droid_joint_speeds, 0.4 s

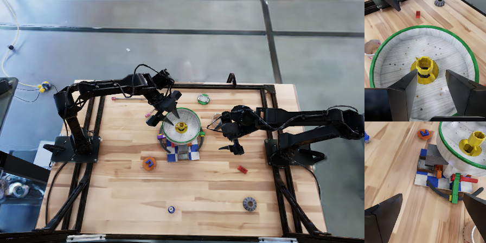R joints -9 62 39 -24 -12 -20, 13 -152 153, -10 68 -73, 97 23 8, 79. L joints 28 103 78 -39 40 52, 90 38 171, -42 -60 -69, -82 57 0, 37. Camera -314 6 1024, 42 0 -91, 1 -100 1

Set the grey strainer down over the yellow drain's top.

[0.15, -0.05, -0.05, -0.07, 0.07, 0.10, 0.00, -0.02, -0.20, -0.22, 0.18, -0.08, -0.25, 0.54]
